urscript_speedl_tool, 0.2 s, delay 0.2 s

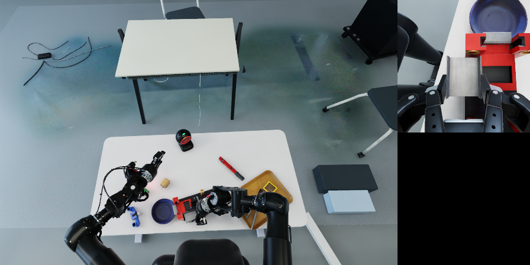R -55 1199 188, -48 86 -15, -29 0 96, 51. L -211 1051 451, 31 51 80, 36 -84 40, 63. Camera 1292, -2 87 49, 100 2 0

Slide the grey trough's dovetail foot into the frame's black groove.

speedl(in_tool([-0.007, 0.010, 0.023, 0.00, -0.01, -0.01]), a=5) # right
rq_move(117) # right
speedl(in_tool([0.000, 0.000, 0.000, 0.00, 0.00, 0.00]), a=5) # left
rq_move(70) # left
